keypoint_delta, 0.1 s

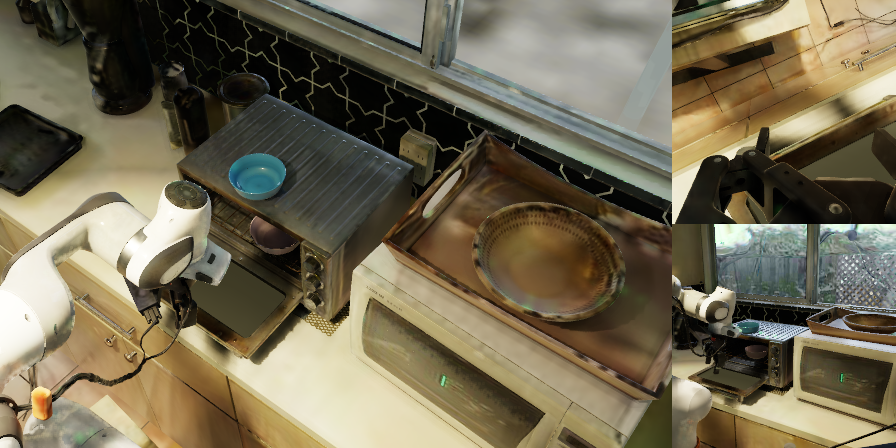R -320 1162 797, -24 97 3, -46 -15 87, 89. Camera 1579, 0 75 66, 100 0 0

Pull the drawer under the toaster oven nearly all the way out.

R494502502486494535520506464
